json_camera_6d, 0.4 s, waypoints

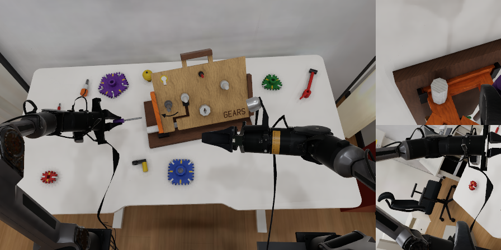R 51 28 592, -95 -3 29, 29 1 96, 39. L -237 -12 860, 55 -1 84, -16 -98 9, 13. Camera 873, -6 -41 -91
{"right": {"position": [0.051, 0.028, 0.592], "rotation": [0.035, -0.999, 0.001, 0.295, 0.011, 0.956], "gripper": 0.039}, "left": {"position": [-0.237, -0.012, 0.860], "rotation": [-0.820, 0.188, 0.540, -0.164, -0.982, 0.094], "gripper": 0.013}}

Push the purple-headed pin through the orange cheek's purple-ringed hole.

{"right": {"position": [0.051, 0.028, 0.592], "rotation": [0.035, -0.999, 0.002, 0.295, 0.013, 0.955], "gripper": 0.040}, "left": {"position": [-0.218, -0.036, 0.850], "rotation": [-0.810, 0.187, 0.556, -0.197, -0.979, 0.043], "gripper": 0.000}}
